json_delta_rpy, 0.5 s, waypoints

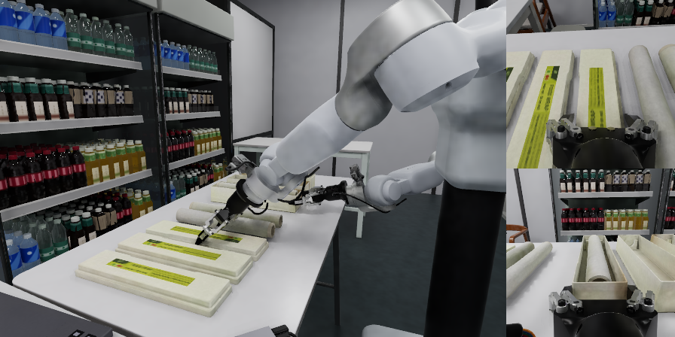R 478 -72 32, 96 -4 -26, -4 -100 0, 79. L 622 257 13, 66 -1 -75, -5 -100 -4, 86. Camera 250 886 353, 35 -91 -21, -93 -36 -1

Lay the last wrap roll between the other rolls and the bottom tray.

{"right": {"rotation": {"roll": 0.0, "pitch": -0.1, "yaw": 0.0}, "grip": 0.45}, "left": {"position": {"x": 0.5, "y": -3.4, "z": 24.2}, "rotation": {"roll": 0.1, "pitch": 0.0, "yaw": 0.0}, "grip": 1.00}}
